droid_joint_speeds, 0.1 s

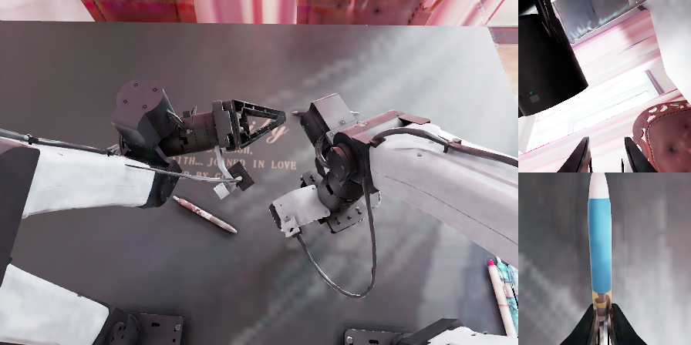R joints 28 90 52 -49 -6 -91, 222 -93 40, -1 11 -99, 87 49 5, 9. L joints -15 100 33 67 61 116, 321 -6 179, 25 -97 0, 42 11 -90, 21. Camera 59 -11 557, 41 6 -91, 7 -100 -3

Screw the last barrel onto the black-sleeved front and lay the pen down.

[0.00, 0.05, -0.07, 0.11, 0.00, 0.00, 1.00, 0.00, 0.00, 0.00, 0.00, 0.00, 0.00, 0.78]
